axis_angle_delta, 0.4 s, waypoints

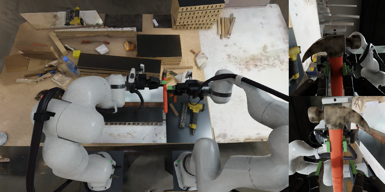R 407 -135 270, -2 100 1, 0 1 -100, 57. L 448 -111 268, -1 -100 0, 0 0 100, 28. Camera 53 12 1137, 34 -1 -94, 0 -100 1

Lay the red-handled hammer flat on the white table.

right position: 0.4 1.8 -0.2; rotation: -0.29 -0.03 -0.96 1.6; gripper: 5.8
left position: 0.0 0.0 0.1; rotation: -0.13 -0.99 -0.08 0.1; gripper: 0.0
